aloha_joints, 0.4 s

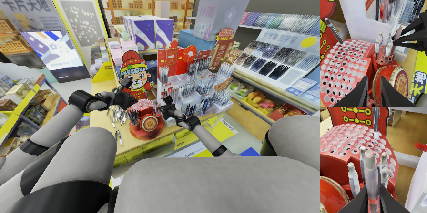R joints 5 23 -29 -115 8 22 -14, 541 42 187, 67 67 -30, 71 -71 0, 12. L joints 16 64 26 -144 53 46 -29, 489 185 302, 56 -60 -56, -73 -68 0, 14. Torso joints 709. Base. Camera 64 63 676, 71 -3 -71, -2 -100 2
[0.283, 1.124, 0.454, -2.520, 0.917, 0.805, -0.503, 0.15, 0.090, 0.397, -0.503, -2.016, 0.134, 0.387, -0.240, 0.13, 0.709, 0.000, 0.000, 0.000]

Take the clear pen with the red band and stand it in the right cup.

[0.283, 1.124, 0.454, -2.520, 0.917, 0.805, -0.503, 0.15, 0.097, 0.390, -0.503, -1.984, 0.122, 0.354, -0.246, 0.00, 0.709, 0.000, 0.000, 0.000]
